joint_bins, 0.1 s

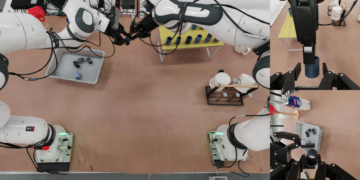R joints 24 23 20 -98 47 142 6, 514 48 315, -1 71 -70, 2 -70 -71, 33. L joints -3 13 -33 -116 -52 143 94, 511 72 293, 2 -71 -71, -100 -2 0, 54. Camera -91 18 1046, 36 1 -93, 0 -100 -1

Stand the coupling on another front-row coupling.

127 126 128 126 128 127 127 1 129 126 128 126 127 126 129 155
